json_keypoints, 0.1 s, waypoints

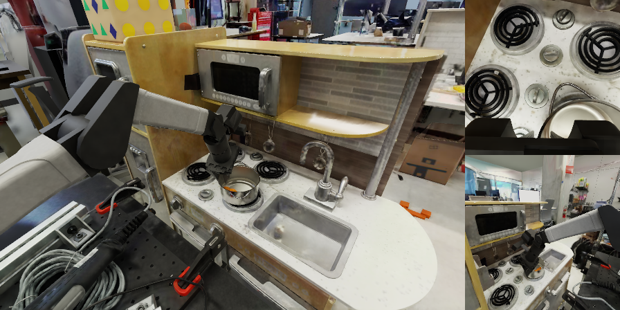R 588 93 123, 44 23 -87, 33 -94 -8, 25. Camera 202 -311 575, 62 57 -54, 66 -75 -4
{"arm": {"points": [535.9, 64.8, 227.6, 580.9, 113.8, 125.2, 595.9, 71.6, 121.4]}}

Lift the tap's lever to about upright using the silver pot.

{"arm": {"points": [539.7, 61.7, 229.3, 586.8, 109.0, 127.2, 601.3, 66.9, 124.1]}}
